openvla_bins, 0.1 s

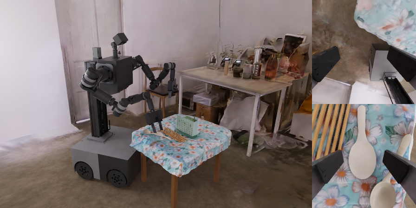R 18 214 1919, 29 96 2, -66 22 -72, 73. L 150 -86 2347, -5 94 34, -30 31 -90, 86. Camera 916, 0 -94 -34

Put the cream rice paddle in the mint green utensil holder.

128 132 129 126 127 130 217 128 128 128 128 128 128 255
